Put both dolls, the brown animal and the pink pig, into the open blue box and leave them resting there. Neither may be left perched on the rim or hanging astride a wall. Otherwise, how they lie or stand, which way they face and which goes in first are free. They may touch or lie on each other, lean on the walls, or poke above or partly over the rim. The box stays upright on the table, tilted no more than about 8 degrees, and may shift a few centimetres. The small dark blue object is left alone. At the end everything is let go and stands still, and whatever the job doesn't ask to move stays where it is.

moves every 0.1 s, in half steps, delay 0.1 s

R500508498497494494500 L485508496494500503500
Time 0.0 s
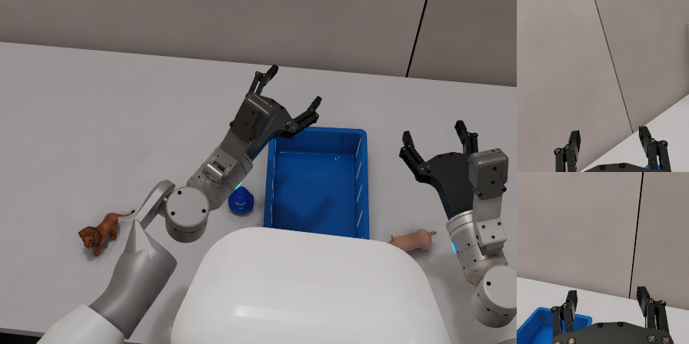C557 R562714410479495598598494520072e587722265 L513710427559492581580522444073e430721305

R501516496494488487500 L470516490491498507500
R505524493492484481500 L456522485487498510500
R507528491489480477500 L452526484485498510500
R509530491489478475496 L443528483483498512500
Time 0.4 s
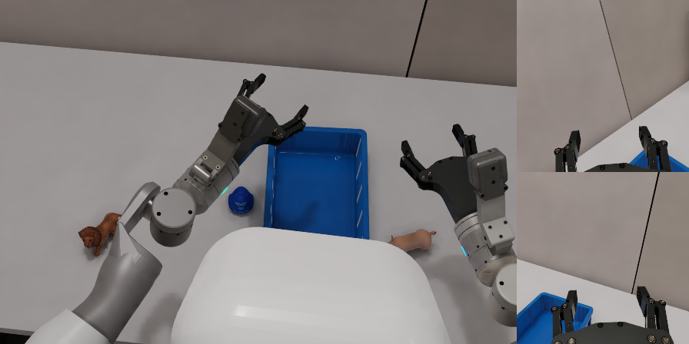C557 R561718408469502595594486531072e593719265 L507713425558501581579522443073e425720303

R509528493491478473500 L439532479482498514500
R505518495494488483500 L458518487489498509500
R505518495494488483500 L460520485487498510495
R501528492489480479500 L447530480481500512495
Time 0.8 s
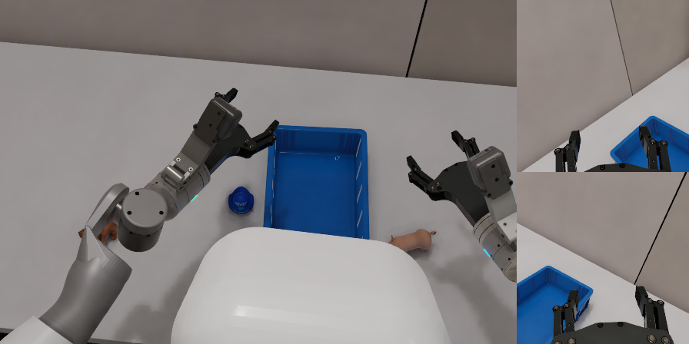C557 R562723407458513590586474544069e601715267 L497719421556515581578522442072e418717299

R508520497492486483500 L456520487489500509500
R506518497494486483495 L456520487489498509500
R501528492491480479495 L447530480481498512500
R507520495494488483500 L456520487487498510500
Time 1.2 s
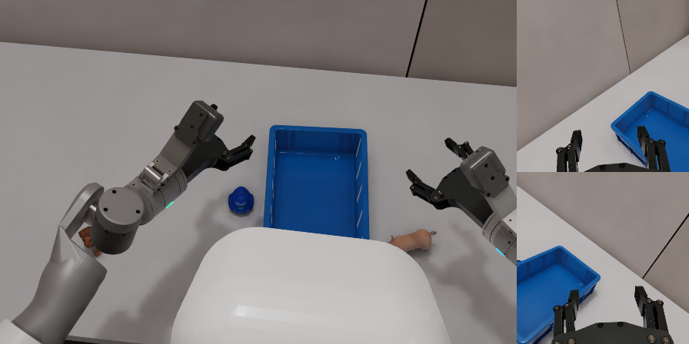C557 R562728405450525583576467556066e607711270 L488725418554528579577521440069e412714297

R507518495494488483500 L458518485489498509500
R503526492489480479500 L447528478483498512500
R508518497492486483500 L456520487487498510500
R508516497494486483500 L456520487487498510495
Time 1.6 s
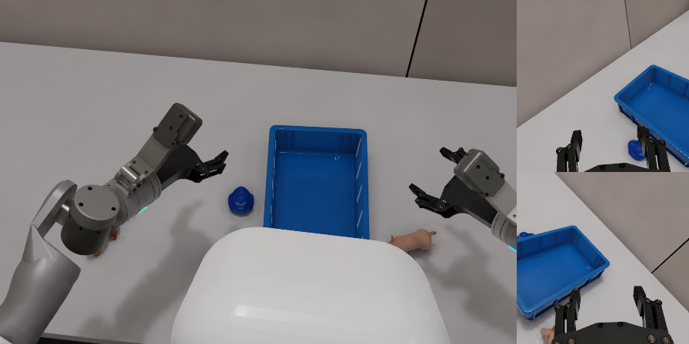C557 R563732403445536575564461566065e612706274 L478729415550540576576521439069e406710295

R503526492491480479500 L447530480483498512495
R506518497494486483500 L456522487487498510500
R506516497494486483494 L458522485487498510500
R505526491491482479494 L447528480483498512500
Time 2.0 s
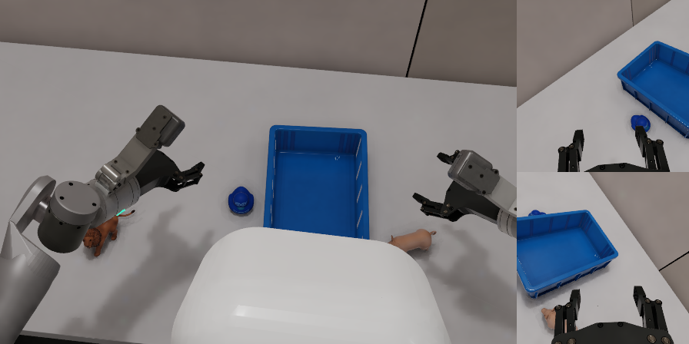C557 R563737402442547566551457575064e614703279 L469734412546551572576520438064e401706294

R508516497494488485500 L456520487487500510500
R505516495494486483500 L456520487487500510500
R505526491491480477500 L445530483481498512500
R506516497494486485500 L456522487487496510500
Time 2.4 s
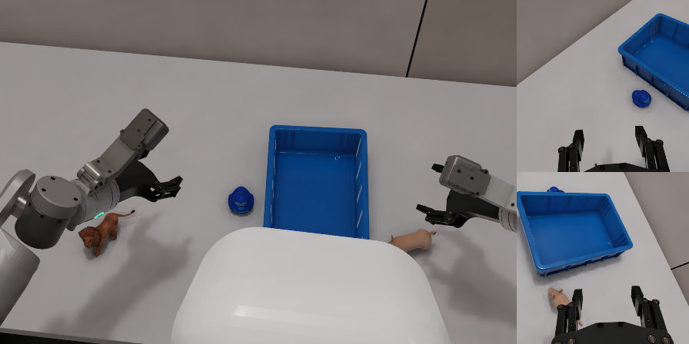C557 R564742400442559556535456583060e616700283 L460740408542562566574518436064e397701293

R506516497494486485500 L456522487487498510494
R505526491489480479500 L445530481483498512494
R502516498492486485500 L454522488487498510500
R502514500494486485494 L456522487487498510500
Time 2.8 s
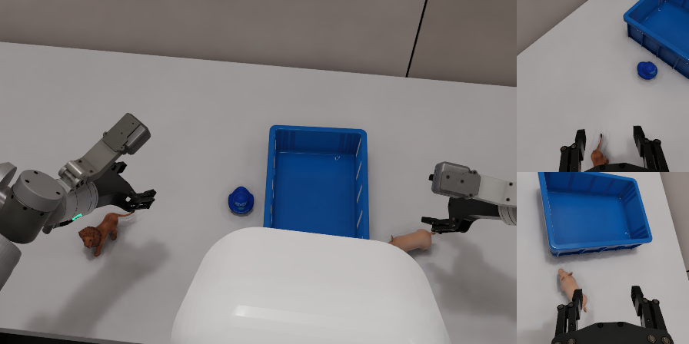C557 R565746398444569546519457588060e616697289 L451745405536572560574517435059e393697294

R503524492491480477494 L445528481481498512500
R501516496494486485500 L456520487487498510500
R502514498494486485500 L456520489487498510500
R505524491491482479500 L451528482483498512500
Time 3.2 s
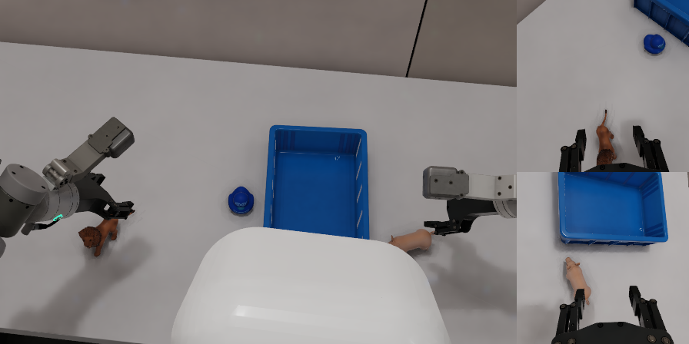C557 R566750397449578536504461592054e615695295 L441749402530580552574515434059e390692295

R500516496494486485500 L456522487487498510500
R502514498494488487500e501476526 L467518490489500507495
R503518496494486485500e503472528 L467516490491500507495
R506514497494486485500 L469514492491498507500
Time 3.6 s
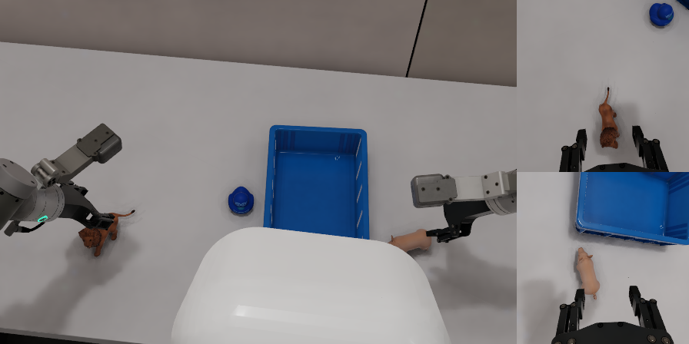C557 R566754395455585526490466593054e614693300 L434754399524586544573513433056e389688297

R506510497495492491500 L477512493493498507500e491478509
R500508498497494494495 L481508496495500505500e491478509
R502508498497494492495 L481506496
R500506498497494494500e506478513 L485506496496500502500
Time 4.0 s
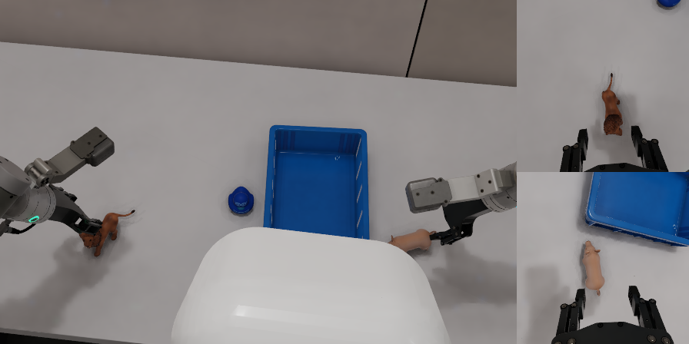C557 R567757395460589521482470593052e614690304 L429756397521589540573513433054e387685298

R500504500499496494500e508474513 L485508494495498505500
R510506499499496492500 L485508496497498504500
R506506499497496494500 L488506498496500502500
R502504500 L488506498
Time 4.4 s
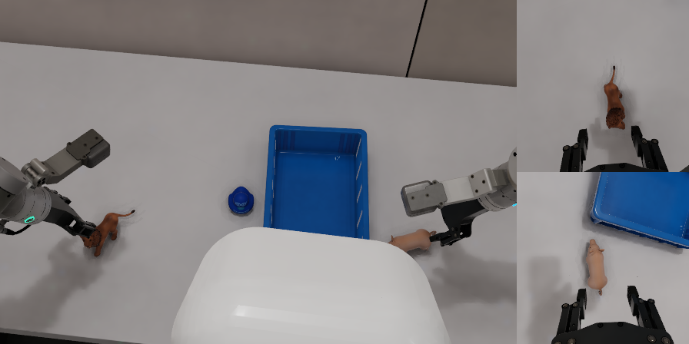C557 R567758394463591519477472593050e614687306 L426758396519591538573513433054e387684299

L494502501
Re504488503
Re504488503
R506500501
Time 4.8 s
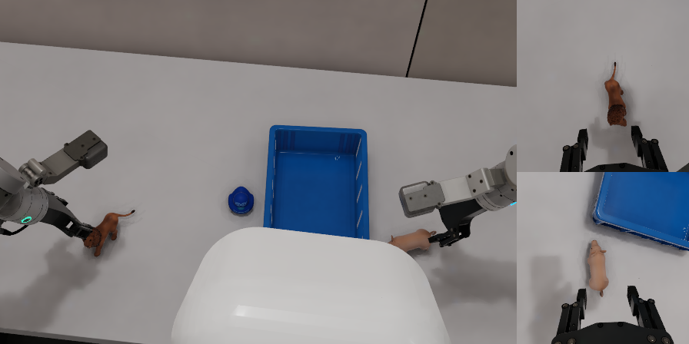C557 R567758394463591517476473593050e614686307 L425758396518591537573512433054e387684299

hold
hold
hold
hold
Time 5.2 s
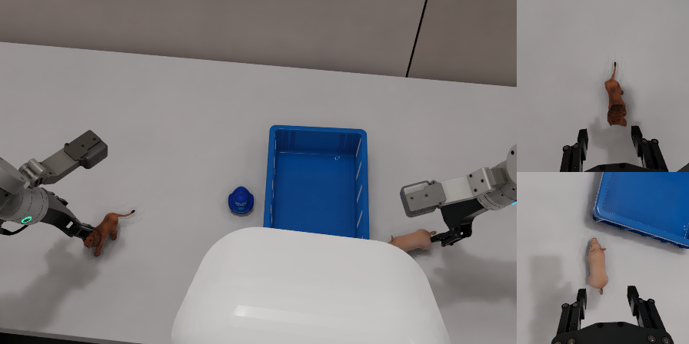C557 R567758394464592518476473593050e614686307 L425758396518591537573512433054e387684299

hold
hold
R496522500498498498500 L511518505500500500495
R494544501495496495500 L521538507498500500495
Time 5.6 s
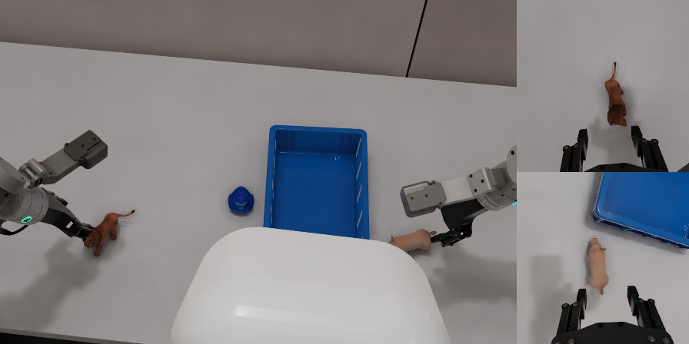C557 R568759394464592517476473593050e614686308 L425759396518591537573513433054e387684299

R486560500493496495500 L530556510
R482568502494496497500 L528562517
R486550502496498499500 L522544511
R486544500e478502519 L516540512
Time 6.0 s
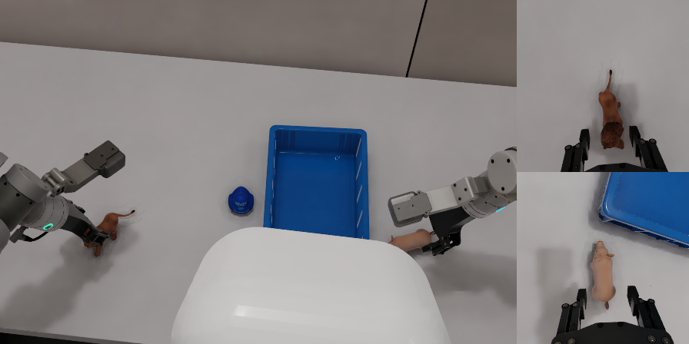C557 R565770395466593513473477594050e608688312 L430769398518592536573512433050e392692302

R484550504498498498500e474502521 L513546521
R486542502 L514542514
R488526501 L507528511
R494514501 L501514508
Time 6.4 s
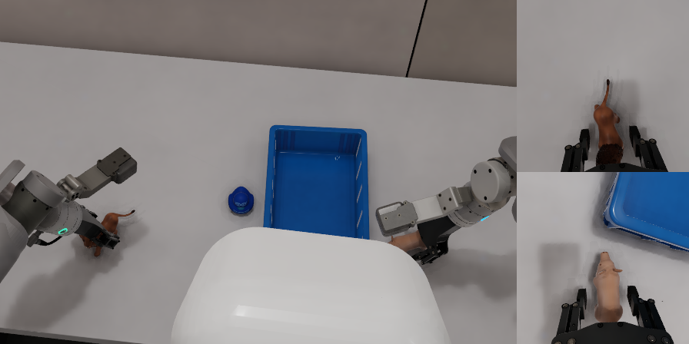C557 R563778396467594512473479594050e604689315 L433777401518592536573512433050e396696305

R496510499 L502508504
R496506499500500500460 L502502502500498500460
R496504499500500500460 L502500502500498500460
R496502499500500500462 L500500500500500500463
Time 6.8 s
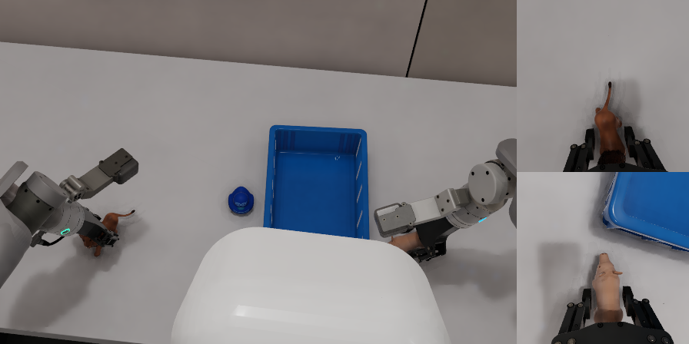C557 R563780396467594512473478594034e603690315 L433779402518592536573512433031e397697306

R496500499500498500471 L500500502500500500477
R496500499500498500471 L500498502500500500478
R498500498500498500471 L500500500500500500478
R498482500 L500482498
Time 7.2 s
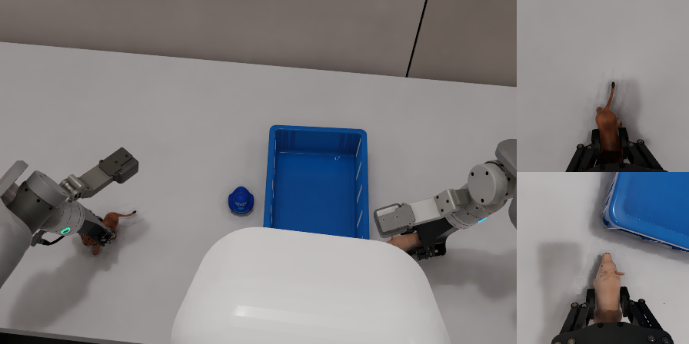C557 R563780396467594512473478594030e603690315 L433779402518592536573512433023e397697306

R498462500 L500462500
R500432502 L498432502
R500412504 L500414502
R501410506 L499410506e474454503
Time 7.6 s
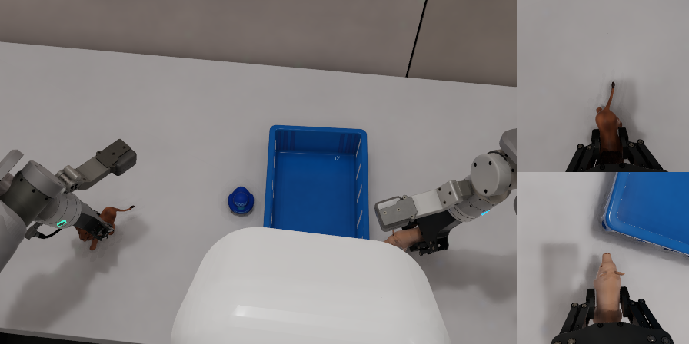C557 R562771395467594511472480594030e606687314 L433770401518592535574511433023e395694306

R501418506e528456501 L501420506e476456505
R502452504e519468504 L497456504
R507484505 L500484502
hold
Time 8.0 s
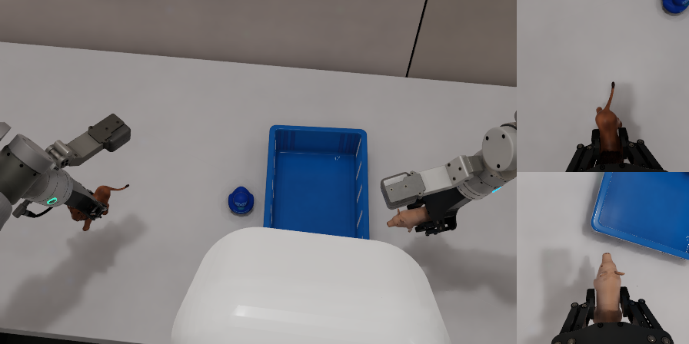C557 R562758396467594512473478594030e611681314 L433757402518592536573512433023e391687307

hold
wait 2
R477496511
R454494520
R435492528
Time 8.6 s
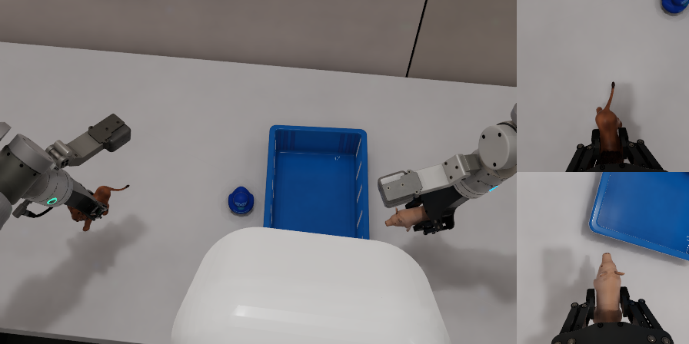C557 R560758397467594512473479594030e609681316 L433757402518592536573512433023e391687307

R433494530
R441494527e462486537
R441498525e460482535
R441500531
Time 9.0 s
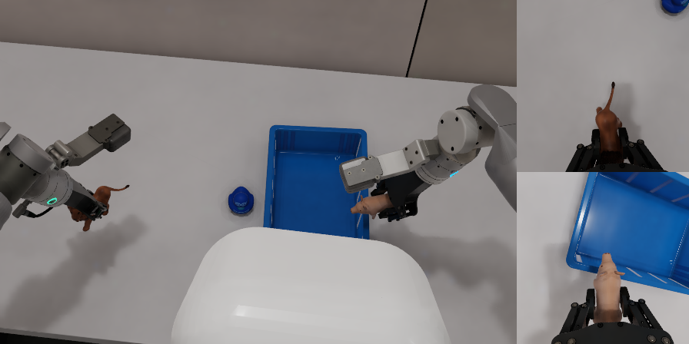C557 R547757402467594512473479594030e600681323 L433757402518592536573512433023e391687307

R433500530 Le494486503
R460498519 Le494484503
R462508519 L497500504
R453520526
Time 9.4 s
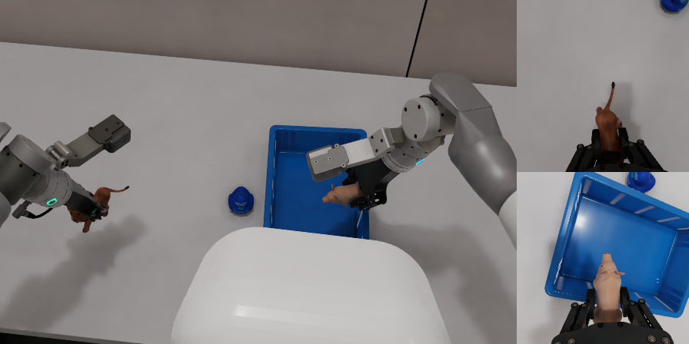C557 R536758407467594512473479594030e591680329 L433757402518592536573512433023e390686307

R448518521
R464534517
R474554517
R481542506
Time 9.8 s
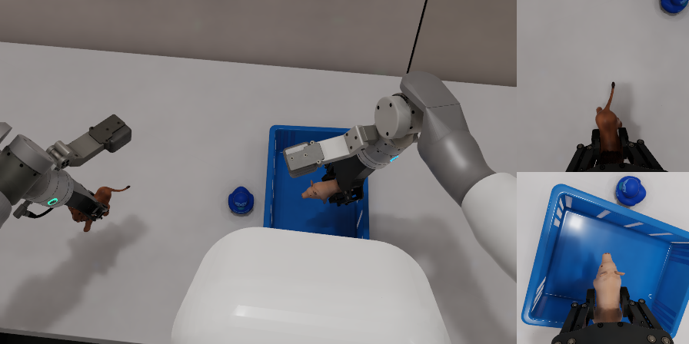C557 R528764412467594512472478594030e580681332 L433757402518592536573512433023e390685307

R494542499 Le494484503
R500556502 Le492482503
R500556496 L521498509500502502490
R500542496 L553496518500504500490
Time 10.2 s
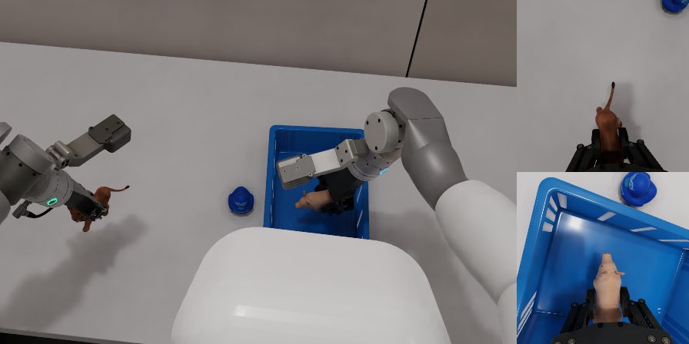C557 R526773412467594512472478594030e571683333 L433757403517592536573512433023e390684309

R502522500500502500525 L573496521500506498490
R500510498498502500525 L573496523500506498490
R500502500500500500522 L573498521500506498490
R498500500500500500506 L571498521500506498490
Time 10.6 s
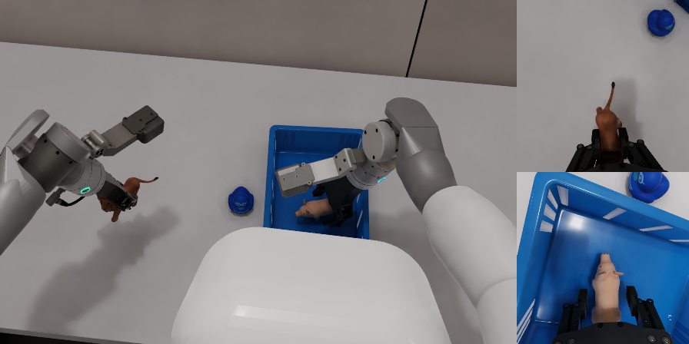C557 R526778412467594512473479594050e566684333 L446757407519592535571512431023e396689315

L571496523500506498490e532502544
L571496523500508500490e534498548
R498500500 L546496516
R504486500 L548498516500504500490
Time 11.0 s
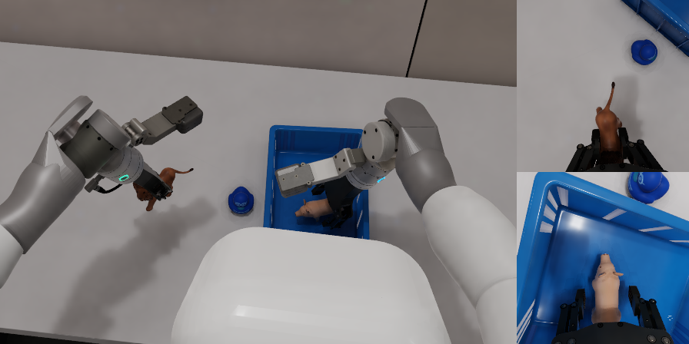C557 R526778412467594512473479594053e566684333 L460756411521591535568512428023e404692324

R510472497 L559500521500504500490
R514464498 L573498521500506500490
R508474499 L548498514e524488531
R508466497 L546498516500506500490e524484533
